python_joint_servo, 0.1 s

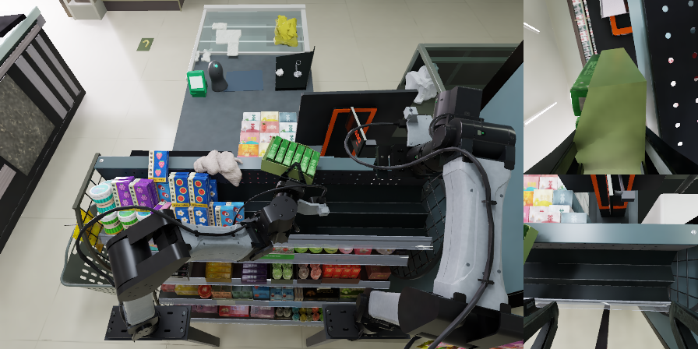R joints -14 78 97 -83 -7 -12, 280 -328 296, 45 1 -89, 0 -100 -2, 98. L joints -63 109 57 46 -45 95, 334 -106 197, 95 -29 -6, -2 16 -99, 45. Camera -80 -27 825, 54 1 -84, -1 -100 -2
right.servo_j([-0.242, 1.362, 1.698, -1.452, -0.126, -0.209])
right.gripper.move(0.098)
left.servo_j([-1.091, 1.900, 1.000, 0.808, -0.794, 1.651])
left.gripper.move(0.045)

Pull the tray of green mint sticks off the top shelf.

left.servo_j([-1.065, 1.941, 0.986, 0.941, -0.670, 1.688])
left.gripper.move(0.040)
